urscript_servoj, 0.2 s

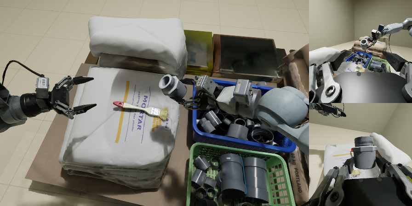R joints -92 -38 64 114 90 0 -26, 483 -23 543, 39 82 -42, 91 -27 31, 61. L joints 116 -13 -93 -112 -88 12 55, 406 215 595, 40 -92 2, -91 -40 6, 101. Camera 110 -5 1036, 53 8 -84, 14 -99 0
servoj([-1.6093, -0.6572, 1.1162, 1.9911, 1.5680, 0.0036, -0.4457]) # right
rq_move(103) # right
servoj([2.0271, -0.2343, -1.6209, -1.9512, -1.5370, 0.2052, 0.9599]) # left
rq_move(0) # left

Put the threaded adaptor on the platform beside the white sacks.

rq_move(208) # right
servoj([2.0236, 0.0019, -1.5517, -1.8992, -1.6329, 0.1262, 0.9706]) # left
